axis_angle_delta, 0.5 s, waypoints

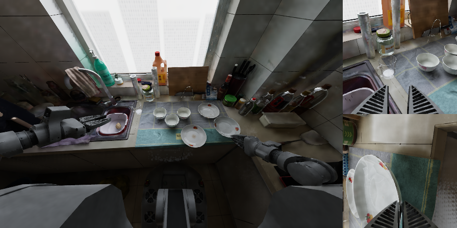R 354 -379 57, 72 14 -68, -67 -13 -73, 6. L 375 381 227, 74 -41 -53, -48 -88 0, 31. Base. Head 0 49. Camera 50 25 650, 65 0 -76, 1 -100 0

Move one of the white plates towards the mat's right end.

right position: 1.5 -1.2 -0.3; rotation: -0.08 0.49 -0.87 4.9; gripper: 0.0
left position: 0.0 0.0 0.0; gripper: 3.2
base: 0.0 0.0 0.0
head: 0.0 -0.1
